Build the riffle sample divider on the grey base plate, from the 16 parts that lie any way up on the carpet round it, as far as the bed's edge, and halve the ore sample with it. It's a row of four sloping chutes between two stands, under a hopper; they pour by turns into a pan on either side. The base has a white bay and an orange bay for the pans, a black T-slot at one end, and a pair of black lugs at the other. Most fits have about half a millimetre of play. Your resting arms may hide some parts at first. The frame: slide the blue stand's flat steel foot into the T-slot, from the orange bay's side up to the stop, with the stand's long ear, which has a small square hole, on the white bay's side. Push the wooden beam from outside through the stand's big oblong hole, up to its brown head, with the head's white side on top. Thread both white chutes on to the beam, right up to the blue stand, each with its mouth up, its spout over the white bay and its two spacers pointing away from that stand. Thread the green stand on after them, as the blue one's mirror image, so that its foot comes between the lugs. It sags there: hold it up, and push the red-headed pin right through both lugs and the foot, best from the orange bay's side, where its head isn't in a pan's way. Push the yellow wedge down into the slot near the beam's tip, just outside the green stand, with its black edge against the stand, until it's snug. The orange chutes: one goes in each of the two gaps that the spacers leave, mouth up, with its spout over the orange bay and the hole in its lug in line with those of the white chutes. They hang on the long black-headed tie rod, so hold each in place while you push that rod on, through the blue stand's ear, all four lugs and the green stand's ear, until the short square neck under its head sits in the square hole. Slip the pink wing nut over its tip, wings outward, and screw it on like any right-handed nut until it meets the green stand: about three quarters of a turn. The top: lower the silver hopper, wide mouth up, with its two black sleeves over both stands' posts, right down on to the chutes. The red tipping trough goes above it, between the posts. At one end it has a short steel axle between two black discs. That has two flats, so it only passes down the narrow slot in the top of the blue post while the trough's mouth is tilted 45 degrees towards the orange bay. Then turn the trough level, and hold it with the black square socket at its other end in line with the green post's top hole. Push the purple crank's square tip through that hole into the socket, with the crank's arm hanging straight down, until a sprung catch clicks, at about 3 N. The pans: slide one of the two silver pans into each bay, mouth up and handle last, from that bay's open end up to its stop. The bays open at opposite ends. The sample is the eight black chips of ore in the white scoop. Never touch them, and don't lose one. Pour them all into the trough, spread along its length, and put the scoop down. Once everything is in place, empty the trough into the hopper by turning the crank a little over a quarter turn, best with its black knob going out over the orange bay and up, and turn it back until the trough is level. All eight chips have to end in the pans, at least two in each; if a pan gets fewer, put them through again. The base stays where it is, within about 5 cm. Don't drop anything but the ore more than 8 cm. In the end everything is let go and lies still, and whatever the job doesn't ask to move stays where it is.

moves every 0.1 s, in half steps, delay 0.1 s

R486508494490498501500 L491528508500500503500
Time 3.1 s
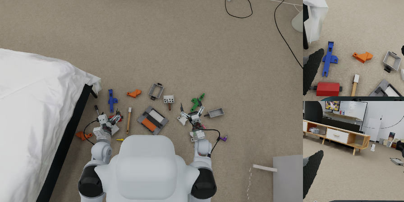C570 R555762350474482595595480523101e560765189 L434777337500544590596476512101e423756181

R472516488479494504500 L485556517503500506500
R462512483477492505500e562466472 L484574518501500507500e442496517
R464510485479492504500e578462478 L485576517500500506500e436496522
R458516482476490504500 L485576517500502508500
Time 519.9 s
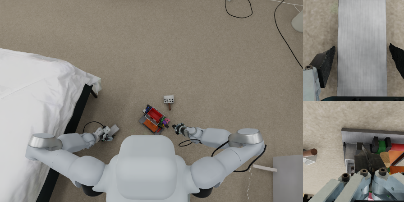C570 R539857329456580540438505422000e620723276 L420871317536587534568500427074e365722271

L504514507
L501508504
hold
hold
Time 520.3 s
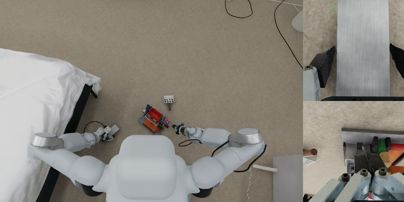C570 R539857329456580540438505422000e620723276 L420872318536587534568500427074e366723272

hold
L499500501500500500469
L499500501500500500469
L501500501500500500478
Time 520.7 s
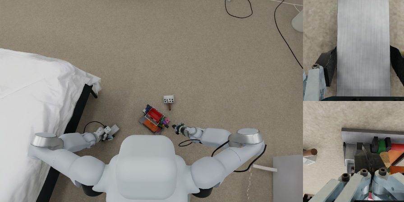C570 R539857329456580540438505422000e620723276 L420873318536587534568501427056e366723272

L501500501500500500488
L501500501500500500488
L500500500500500500488
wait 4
L500482500
L500466500
L503444503
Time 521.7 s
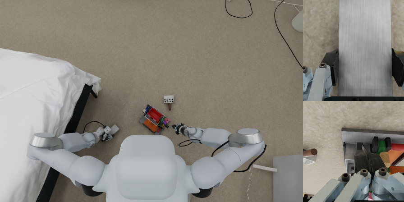C570 R539857329456580540438505422000e620723276 L419870318535587534569501427056e365721271

L506434500
L508456500
L510484499
L507498496
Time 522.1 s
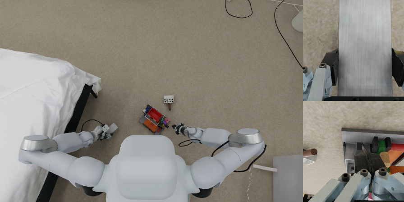C570 R539857329456580540438505422000e621722276 L420861318536587535569501427056e362715267

L503500497
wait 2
R513458490500500500540 L524470502499514499490
R526416478500500500540 L547440505496528498490
R505394482499496501540 L559422519496532496490
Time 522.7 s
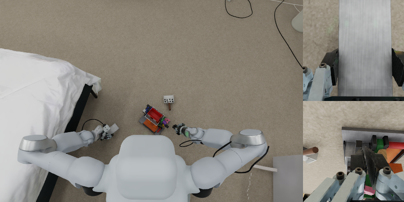C570 R542849326457581540437506422027e624718273 L424856318539588528560499420056e361712267

R474392484498488504540 L559422519497532494490
R436400497500480508540 L556422521499532496490
R419416508498476507540 L556422521499532496490
R406420515500474508534 L559420524499532496490e499488501
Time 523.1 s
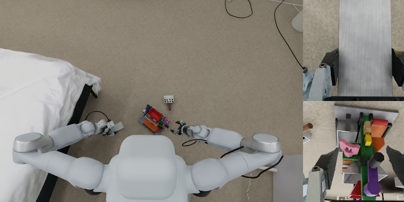C570 R533831323450581532447501415080e628708268 L436841319547587514539494408056e360706268

R405422516500474508521e492502521 L556422521499532496490e501492507
R409424512498474507510e489506527 L559422521497530494490
R408424513498474510500 L557424520497532494490
R408424513498474510500 L559422521499532496490
